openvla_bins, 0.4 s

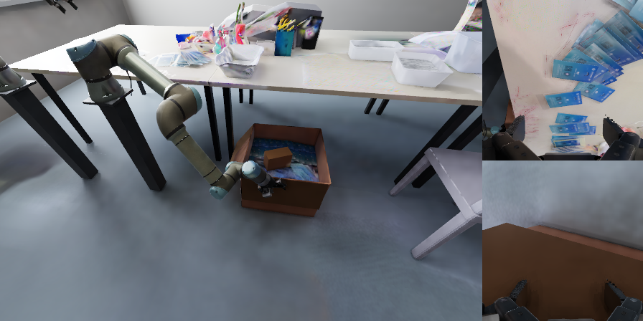R 205 169 1098, 54 44 72, -84 33 43, 87. L -965 -854 1096, 59 62 52, 14 -71 69, 87. Camera 450, -2 -69 -72

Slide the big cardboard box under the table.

129 124 130 128 128 128 255 128 128 128 128 128 128 254
